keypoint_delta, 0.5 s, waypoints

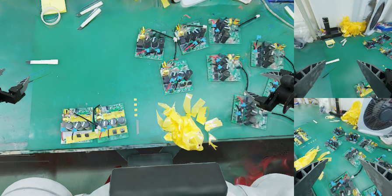R 354 689 235, -53 65 55, 71 -2 70, 82. L -406 645 243, 24 56 79, 96 0 -29, 83. Camera 898, 0 97 26, 100 0 0

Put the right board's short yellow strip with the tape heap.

R367562589508511385416516438
